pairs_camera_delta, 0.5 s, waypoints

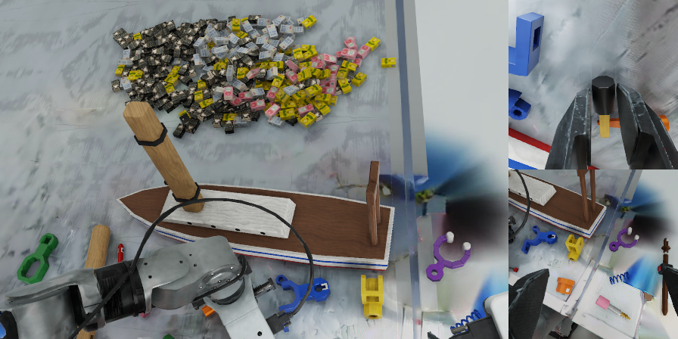R 206 143 476, -9 -30 95, 95 -30 0, 82. L -13 205 748, 20 54 82, -88 47 -9, 16. Camera 717, -21 -55 -81

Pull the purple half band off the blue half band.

R: position x=+0 y=+0 z=+0 | L: position x=+10 y=-4 z=+1 rotation rx=-0.2 ry=+0.3 rz=-0.2 grip=-16
